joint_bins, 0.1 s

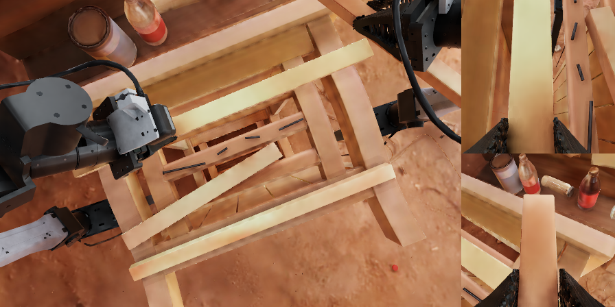R joints 74 77 124 -93 24 35, 131 -220 424, 56 49 -66, 54 -83 -16, 30. L joints -69 83 102 -67 14 13, 95 90 338, 2 -70 -72, -100 -4 1, 31. Camera 0 3 811, 6 0 -100, -32 -95 -2

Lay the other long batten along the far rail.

128 128 128 128 128 128 0 144 133 126 134 140 140 0
